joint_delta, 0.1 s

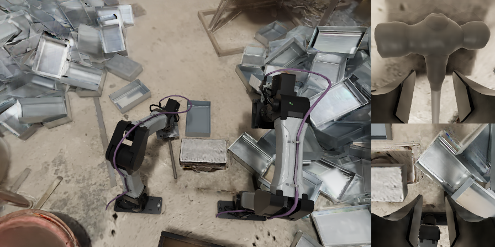R joints -6 77 97 -81 -3 -5, 257 -241 283, 48 0 -87, 0 -100 -1, 34. L joints -18 102 62 -33 -10 -30, 326 124 18, 31 8 -95, 23 -97 -1, 55. Camera -142 5 919, 52 3 -85, 6 -100 0

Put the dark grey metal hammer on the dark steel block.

R500500500500500500501 L500500500500500500495
